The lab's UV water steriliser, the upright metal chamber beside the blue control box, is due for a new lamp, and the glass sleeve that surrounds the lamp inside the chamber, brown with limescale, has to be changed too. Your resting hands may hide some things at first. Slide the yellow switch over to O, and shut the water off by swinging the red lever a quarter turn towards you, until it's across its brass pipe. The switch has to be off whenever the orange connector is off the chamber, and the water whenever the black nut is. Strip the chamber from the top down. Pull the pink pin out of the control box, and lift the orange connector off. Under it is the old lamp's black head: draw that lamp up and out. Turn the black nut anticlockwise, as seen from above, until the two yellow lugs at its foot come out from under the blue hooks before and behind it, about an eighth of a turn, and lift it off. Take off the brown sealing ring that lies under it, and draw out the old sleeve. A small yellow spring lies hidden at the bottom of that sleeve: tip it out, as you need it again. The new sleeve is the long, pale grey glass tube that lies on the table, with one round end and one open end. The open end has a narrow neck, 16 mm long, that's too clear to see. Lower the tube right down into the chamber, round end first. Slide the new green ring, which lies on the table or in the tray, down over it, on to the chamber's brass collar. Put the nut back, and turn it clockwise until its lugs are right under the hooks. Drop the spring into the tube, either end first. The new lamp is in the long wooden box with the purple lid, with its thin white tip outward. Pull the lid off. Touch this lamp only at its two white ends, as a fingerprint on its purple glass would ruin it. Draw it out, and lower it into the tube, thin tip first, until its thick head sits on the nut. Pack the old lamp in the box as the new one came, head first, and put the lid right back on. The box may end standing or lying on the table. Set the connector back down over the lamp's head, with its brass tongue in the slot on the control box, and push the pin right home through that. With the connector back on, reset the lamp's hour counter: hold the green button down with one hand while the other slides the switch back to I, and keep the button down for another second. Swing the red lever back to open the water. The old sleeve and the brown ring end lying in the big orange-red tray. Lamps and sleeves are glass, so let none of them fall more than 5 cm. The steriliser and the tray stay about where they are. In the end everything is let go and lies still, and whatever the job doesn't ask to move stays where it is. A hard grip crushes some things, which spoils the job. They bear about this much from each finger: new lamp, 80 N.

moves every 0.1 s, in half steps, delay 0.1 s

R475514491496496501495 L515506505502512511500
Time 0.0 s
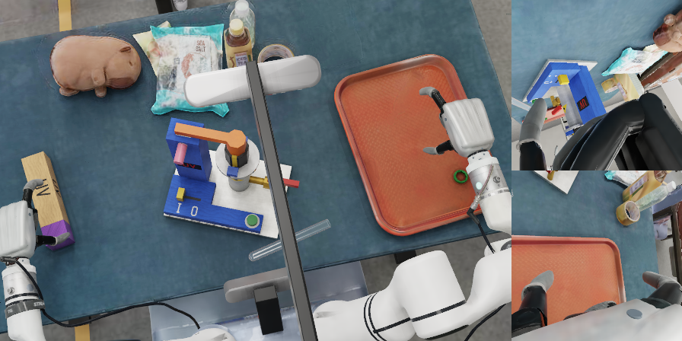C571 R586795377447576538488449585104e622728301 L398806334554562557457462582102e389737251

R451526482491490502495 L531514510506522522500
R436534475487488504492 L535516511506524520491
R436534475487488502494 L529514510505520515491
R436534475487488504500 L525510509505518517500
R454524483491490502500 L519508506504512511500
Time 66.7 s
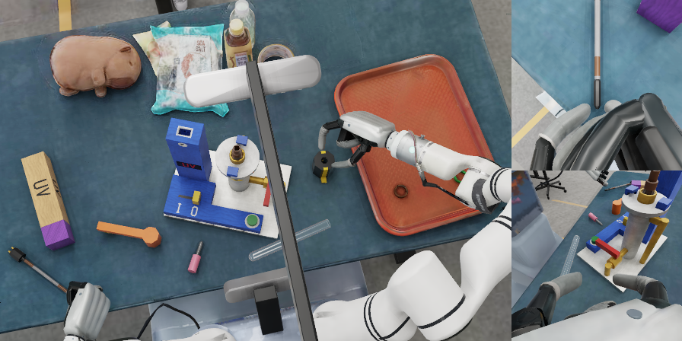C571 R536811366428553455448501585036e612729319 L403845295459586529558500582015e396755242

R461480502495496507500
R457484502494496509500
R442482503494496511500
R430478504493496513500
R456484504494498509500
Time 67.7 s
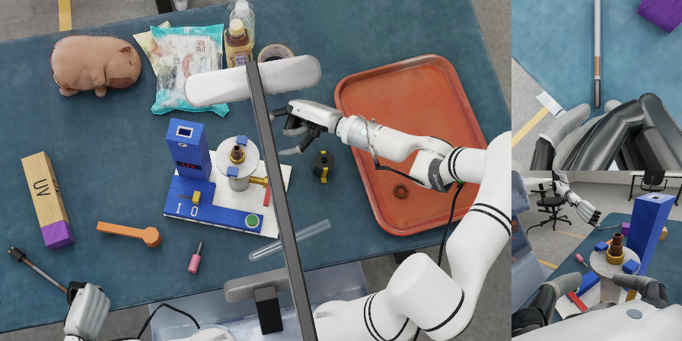C571 R509802368422533446443501582036e602734329 L403845295459586529558500582015e396755242

R447498502496498507500
R442494497494498509500
R456500493497498505500
R465506489
R472506488
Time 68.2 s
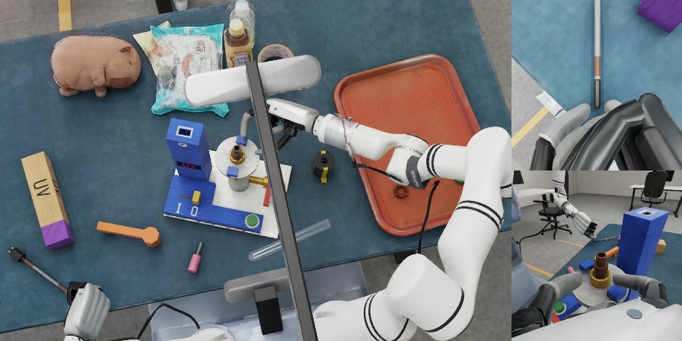C571 R496802368422527444442500581036e596739333 L403845295459586529558500582015e396755242

R478504487
R484504489
R486504487
R490506490
R490506490
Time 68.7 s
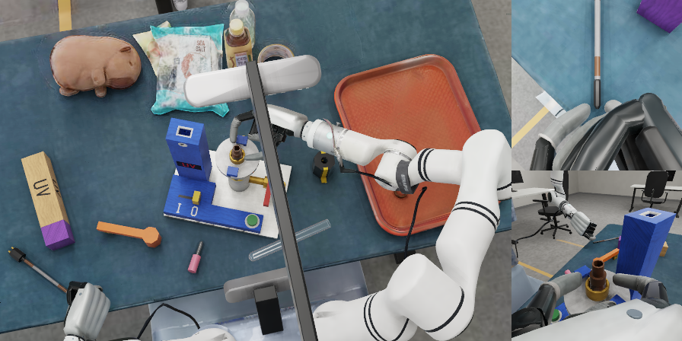C571 R492802366422527444441500581036e595741333 L403845295459586529558500582015e396755242

R493504493
R495502493498500502482
R495504495498500500482
R497504495498500500469
R498502498500500500480
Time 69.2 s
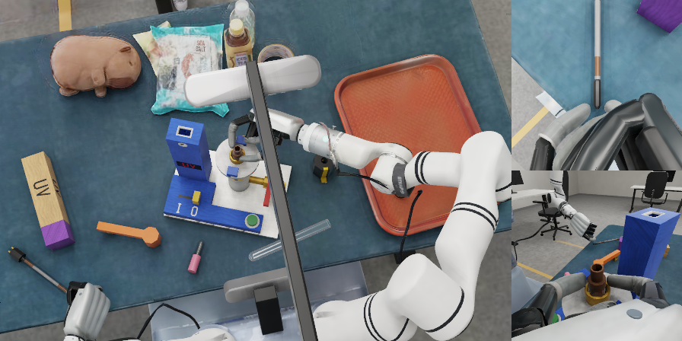C571 R490803364422526443442500581021e595743332 L403845295459586529558500582015e396755242

R501502496500500500485
R500502498500500500485
R500502498500500500485
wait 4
R500472498
R500444498
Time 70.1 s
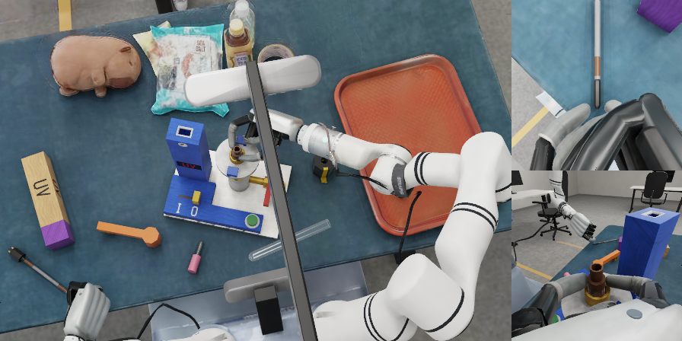C571 R490802364422526444442500581020e596742332 L403845295459586529558500582015e396755242

R500416498
R500406500
R498400502
R498398502
R498398502
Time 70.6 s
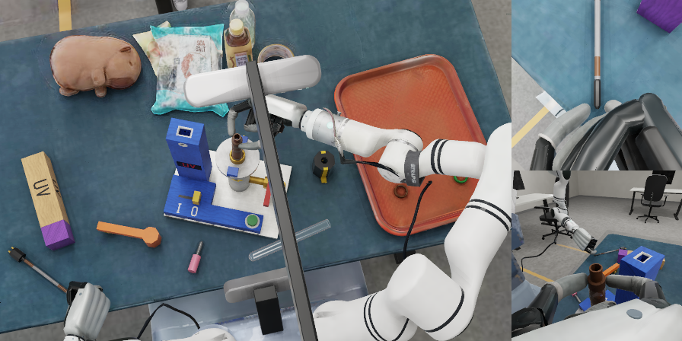C571 R490782364422526443442501581020e600727331 L403845295459586529558500582015e396755242

R497398504
R497398504
R500398502
R528438503510504490490
R558482507516510479490
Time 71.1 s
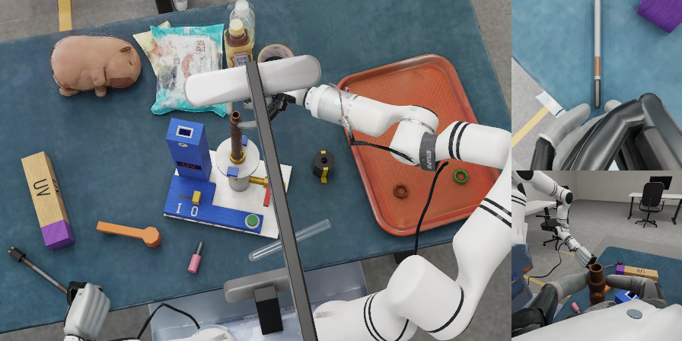C571 R491758364422527444442501582020e601707325 L403845295459586529558500582015e396755242

R557502511510512482490
R555506511509512484490
R563516510514512480490
R561518512512514482490
R558520514512512482490
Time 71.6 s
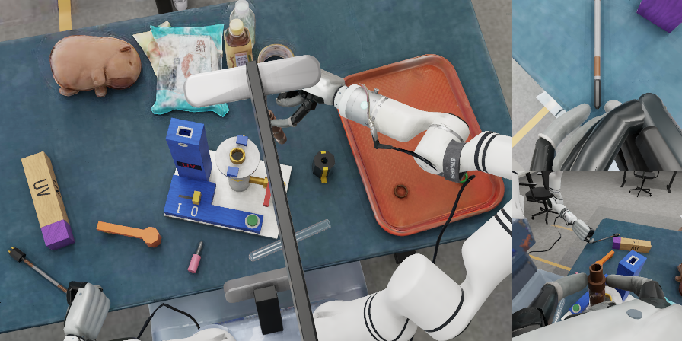C571 R508761366425550457451500587020e603694314 L403845295459586529558500582015e396755242

R560524514512510482490
R560526514514508482490
R558532514514508482490
R558536516514506482490
R560538516514506482490
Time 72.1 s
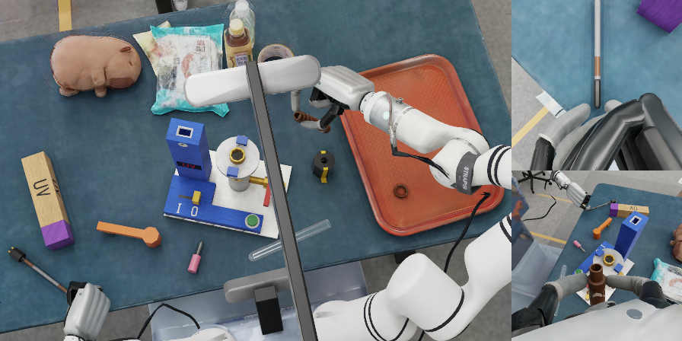C571 R523769369433567469455497589020e603690310 L403845295459586529558500582015e396755242

R539524510511504488490
R535526511508502489490
R544536515513498486490
R556546517515500485490
R536530511510500490490
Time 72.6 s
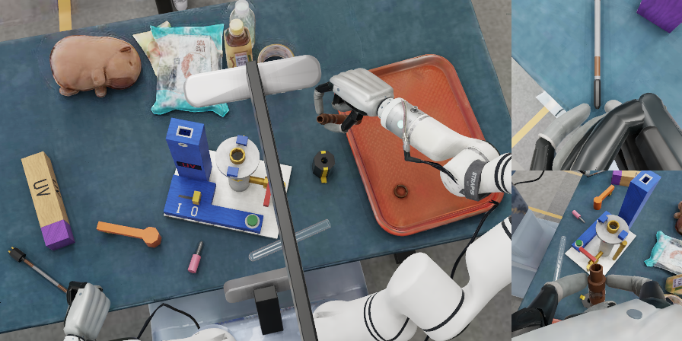C571 R534779372443579477454493589020e605692310 L403845295459586529558500582015e396755242

R532532512508498489490
R540542516513494484490
R549554518513496484490
R534534513510498490490
R534534513510496490490
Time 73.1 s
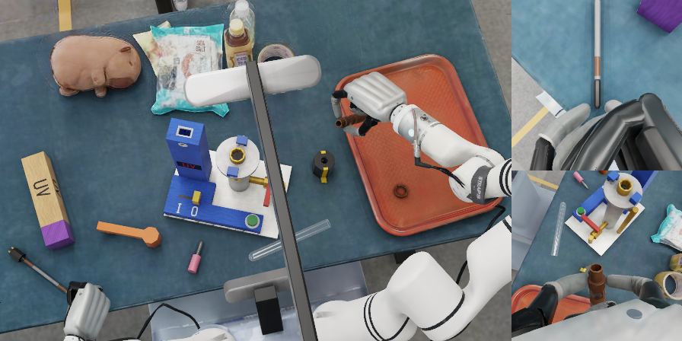C571 R543788374452586482451490586020e608698312 L403845295459586529558500582015e396755242

R539542518513492486490
R549556520512492482490
R532536514508496489490
R532534514508494489490
R539544518511492486490
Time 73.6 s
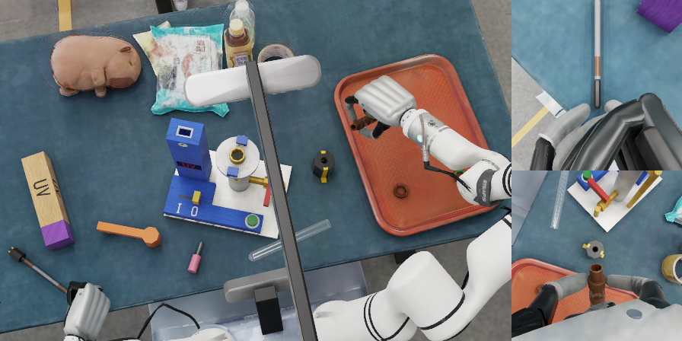C571 R552799377463592488444489582020e610706315 L403845295459586529558500582015e396755242

R549554520512492482490
R532536512509494487490
R532534514509494487490
R539544520511494486490
R549554520512494482490
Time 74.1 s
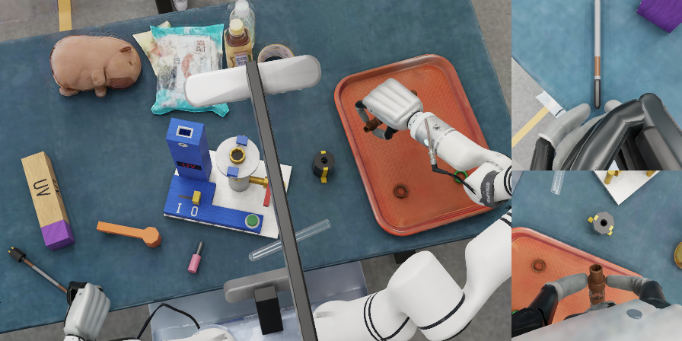C571 R562811382478597495437490577020e612714317 L403845295459586529558500582015e396755242

R532536514506496489490
R529534516506496489490
R537544522509496484490
R545554521510496482490
R532536514506498489490
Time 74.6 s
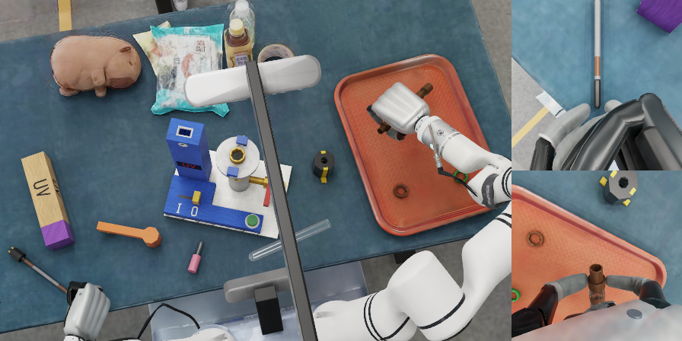C571 R570822385490600501433493574020e612723319 L403845295459586529558500582015e396755242

R532536514507500487490
R535542521509500484490
R539548520507502485490
R531536516506500489490
R526528513506500491490
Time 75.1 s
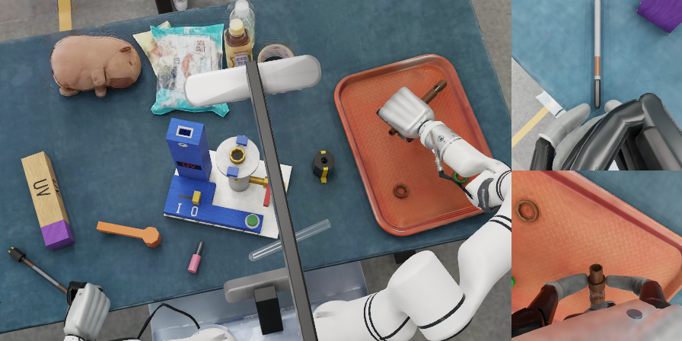C571 R580833389504600507432497573019e612733320 L403845295459586529558500582015e396755242

R522524513506500491490
R518520512505500493490
R515516509503502495490
R513512509
R511510508503500496490
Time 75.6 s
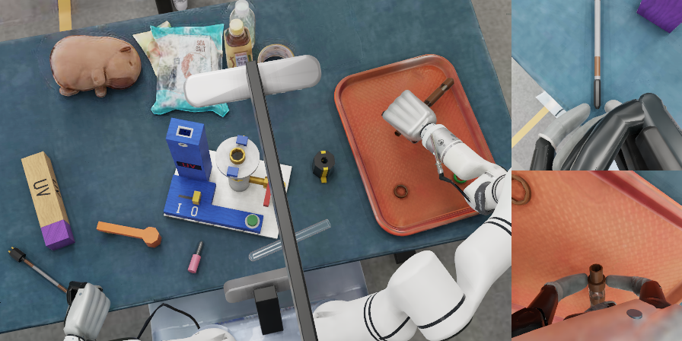C571 R583838391509599510432499573019e611738320 L403845295459586529558500582015e396755242

R511508508
R509508506503500496490
R511510506
R507506505502502498490
R505500505
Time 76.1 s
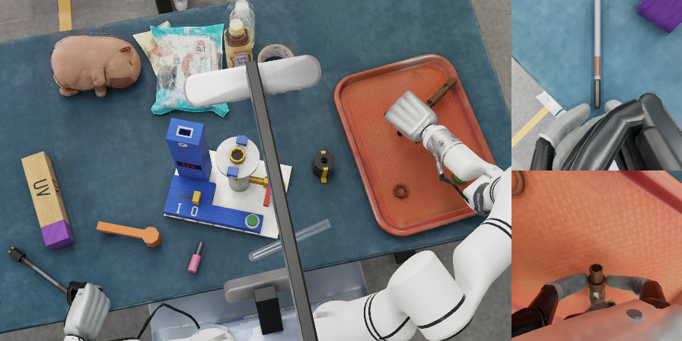C571 R585841392512599512432500573019e610741320 L403845295459586529558500582015e396755242

R501498504
R501496504
R501496504
R501496504
R501496504
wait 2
R502504502511500486490
R502512502523500474490
R490522490523502478490
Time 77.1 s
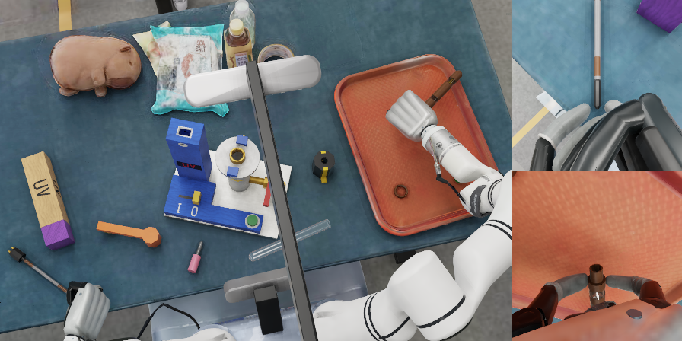C571 R587841394524595522431500572019e611745318 L403845295459586529558500582015e396755242

R490520490523502478490
R491512494525502478490
R489510494525502478490
R491508494525502476490
R493506495525502474490
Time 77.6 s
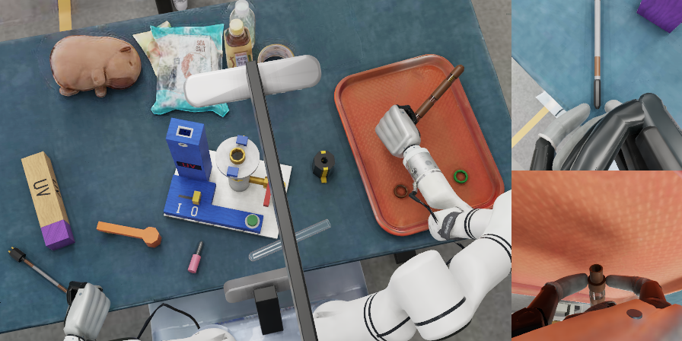C571 R586844393543581541431500572019e609757312 L403845295459586529558500582015e396755242

R493502495527502475490
R491500494527500475490
R491498494526500472490
R491500492526500472490
R491502494515498485490
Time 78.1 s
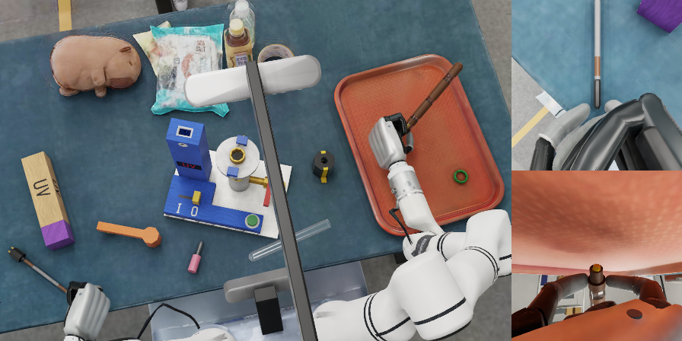C571 R585844392561555557432500573019e602771306 L403845295459586529558500582015e396755242

R493502495505498495490
hold
R494502499
R503500505
R510496512
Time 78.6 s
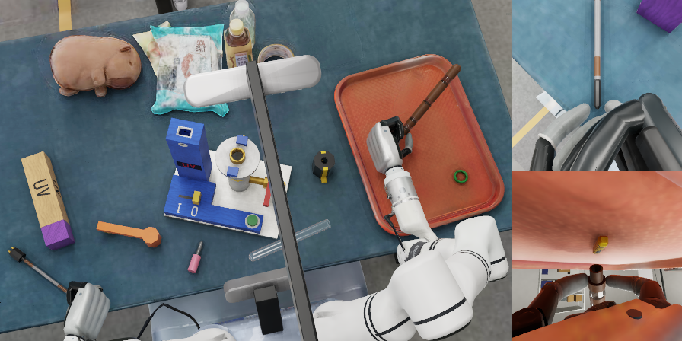C571 R585844392563550559432499573019e599774305 L403845295459586529558500582015e396755242

R515492517
R515490519
R508494512
R508494512
R508496512
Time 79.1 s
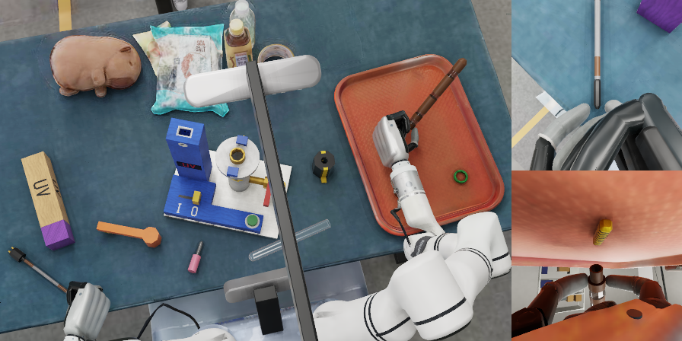C571 R589842395563550559432500573019e599773307 L403845295459586529558500582015e396755242

R509494514
R508494512
R508494512
R508494512
R504496509
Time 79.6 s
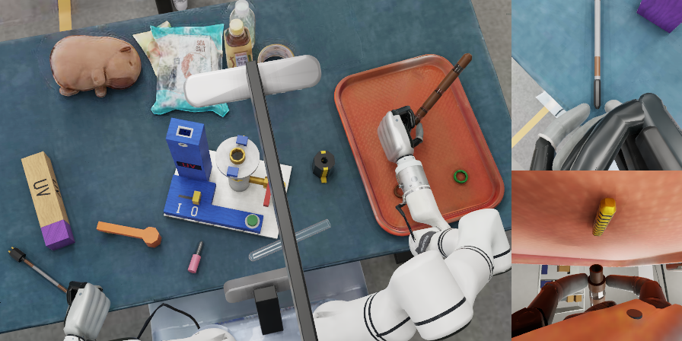C571 R591841397563550559432500573019e600772308 L403845295459586529558500582015e396755242

R501498506
hold
R496498501
R496500501
hold
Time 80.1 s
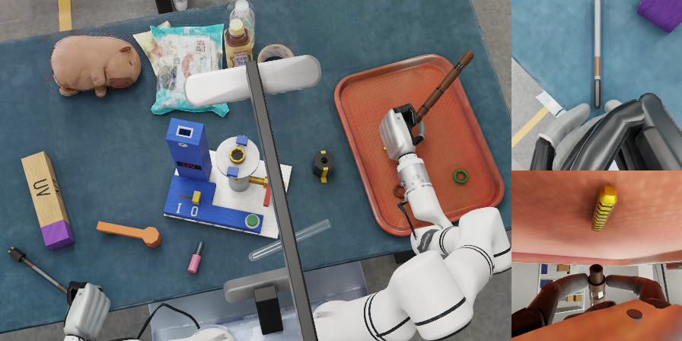C571 R592841398563550559432500573019e600771308 L403845295459586529558500582015e396755242

hold
hold
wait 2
R481500504491506515490
R462500509482512527490
R455496513480514531490
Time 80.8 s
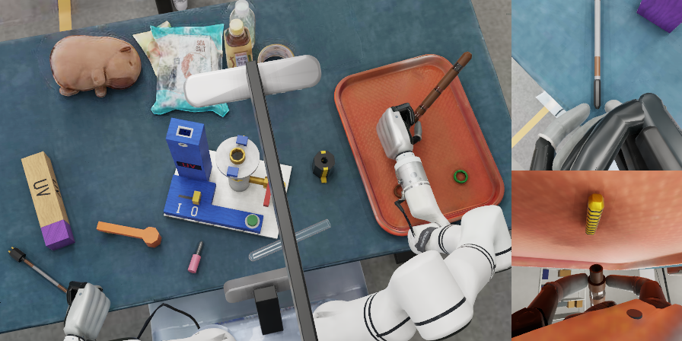C571 R588841399560559554435498576019e601769310 L403845295459586529558500582015e396755242

R458498514480514531490
R456498514479514533490
R456496514480514531490
R456496514478514530490
R456498514477516532490
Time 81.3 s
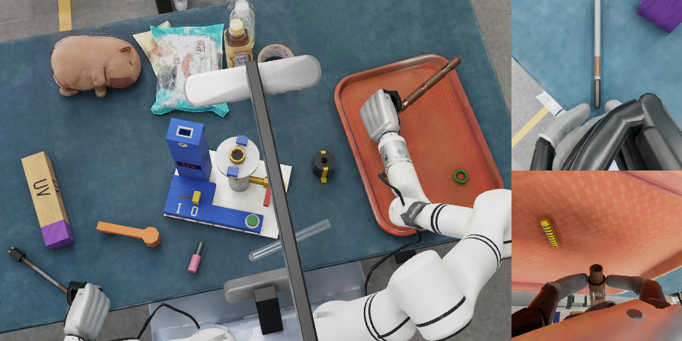C571 R578841402548580535444497583019e603763314 L403845295459586529558500582016e396755242

R456498514479516533490
R455498513480514531490
R461508511482512527490
R469514510486510522490
R480516506489508514490
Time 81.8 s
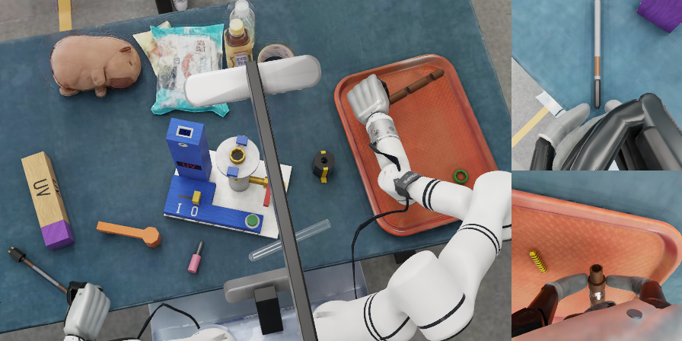C571 R567842405528595515455499589019e601759320 L403845295459586529558500582016e396755242

R489516504495504507490
R496518501
R500518500
R500516500
R502516500
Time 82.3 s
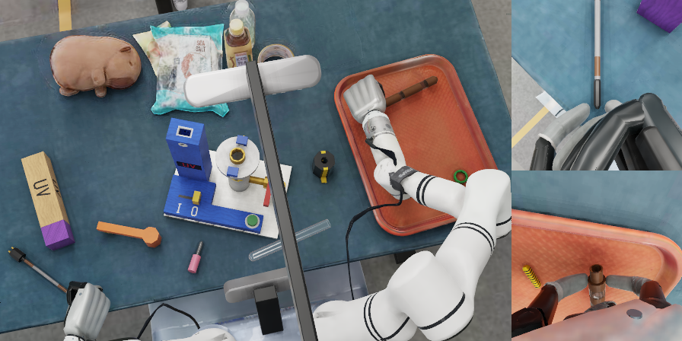C571 R565846405524597511458500591020e598761322 L403845295459586529558500582016e396755242

R502512500
R502508498
R502508498
R502506500500500500517
R502504498500500500517
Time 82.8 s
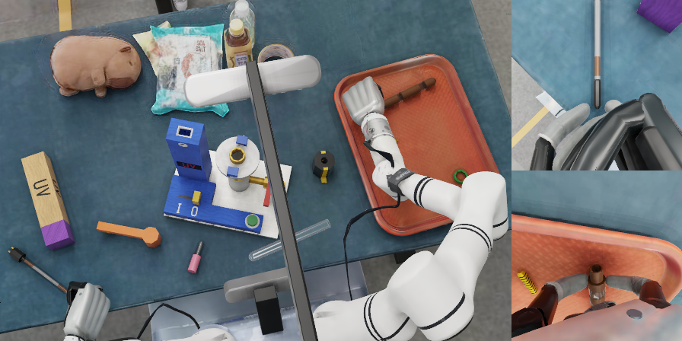C571 R565849406524597511458500591020e597762321 L403845295459586529558500582016e396755242

R502502498500500500514
R502502498500500500505
hold
R504502499
hold
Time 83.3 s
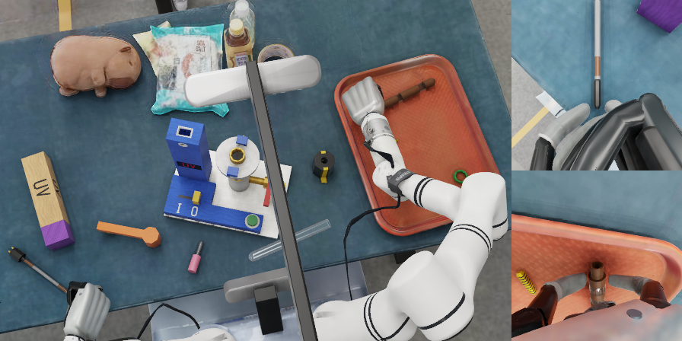C571 R565849406524596512457500590025e597762321 L403845295459586529558500582016e396755242

hold
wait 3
R495478497
R489456494
R477444473493502513512
R467446453487502524512
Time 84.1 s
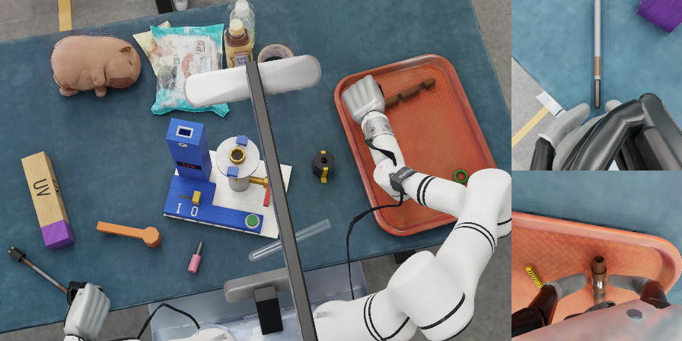C571 R563844404522597510458500591027e600759321 L403845295459586529558500582016e396755242

R473460440484502527512
R480472435484502527508
R489486451488500520506
R492492449488500518505
R494494438487502522500
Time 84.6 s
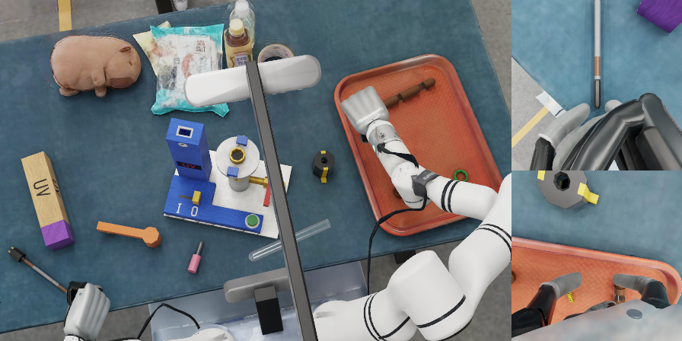C571 R558836390500600498458502591037e610750317 L403845295459586529558500582016e396755242

R495496444488500520500
R501500443490500518500
R501502435489500522500
R501506435488500520500
R498506438490500520500
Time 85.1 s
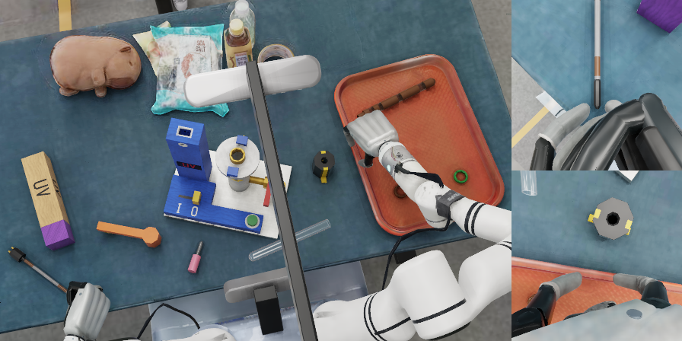C571 R557836375481597488459503591037e617749304 L403845295459586529558500582016e396755242

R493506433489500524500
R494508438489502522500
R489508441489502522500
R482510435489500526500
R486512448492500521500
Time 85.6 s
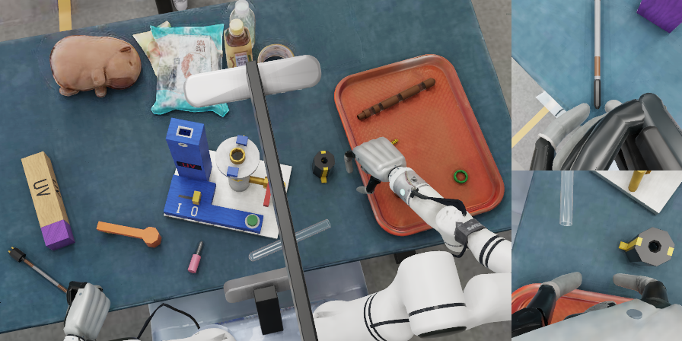C571 R555838359461590479459504591037e620755285 L403845295459586529558500582016e396755242

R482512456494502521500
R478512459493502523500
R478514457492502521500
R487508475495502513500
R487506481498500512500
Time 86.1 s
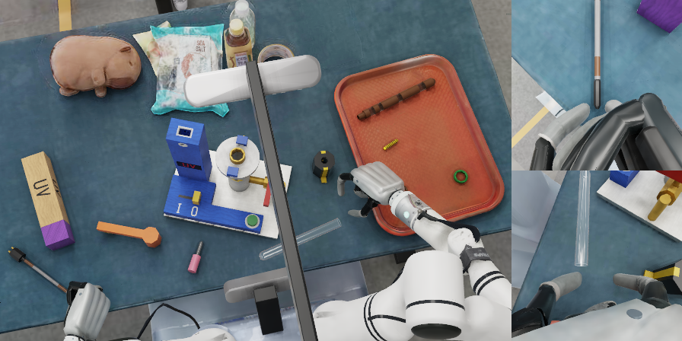C571 R550842348446580474460502591037e612766267 L403845295459586529558500582016e396755242

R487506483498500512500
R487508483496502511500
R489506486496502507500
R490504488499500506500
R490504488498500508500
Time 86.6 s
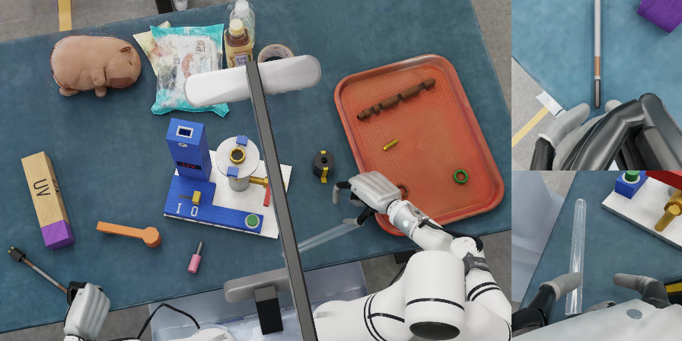C571 R547843344439574472460501592037e608770262 L403845295459586529558500582016e396755242

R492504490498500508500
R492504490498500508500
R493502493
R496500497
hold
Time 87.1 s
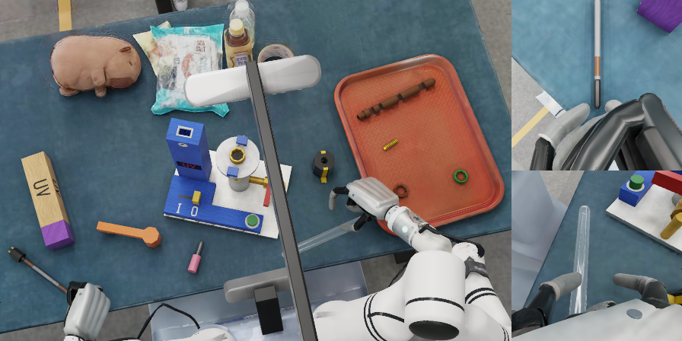C571 R546844341435571471460500591037e605771260 L403845295459586529558500582016e396755242

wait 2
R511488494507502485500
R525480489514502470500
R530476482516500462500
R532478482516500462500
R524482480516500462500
